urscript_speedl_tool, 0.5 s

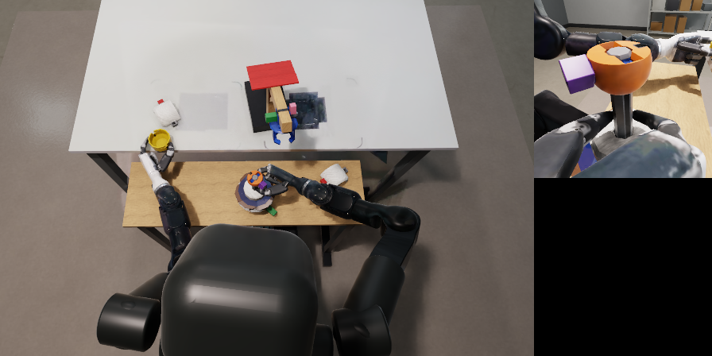R -34 1029 390, -90 32 -29, -31 1 95, 17, tips -2 93 167, 6 135 172, -6 102 117, -26 105 118, -44 107 116. L -353 1058 556, 25 0 97, -97 0 25, 68, tips -6 64 181, -5 149 188, 9 98 122, 27 101 123, 45 104 119. Camera 1085, 0 93 37, 100 0 0

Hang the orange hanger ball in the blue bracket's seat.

speedl(in_tool([0.082, -0.010, -0.039, -0.02, -0.01, -0.01]), a=5) # right
rq_move(255) # right
set_thumb([0.000, 0.000, 0.000]) # right
set_index([0.000, 0.000, 0.000]) # right
set_middle([0.000, 0.000, 0.000]) # right
set_ring([0.000, 0.000, 0.000]) # right
set_little([0.000, 0.000, 0.000]) # right
speedl(in_tool([0.000, 0.000, 0.000, 0.00, 0.00, 0.00]), a=5) # left
rq_move(193) # left
set_thumb([0.000, 0.000, 0.000]) # left
set_index([0.000, 0.000, 0.000]) # left
set_middle([0.000, 0.000, 0.000]) # left
set_ring([0.000, 0.000, 0.000]) # left
set_little([0.000, 0.000, 0.000]) # left
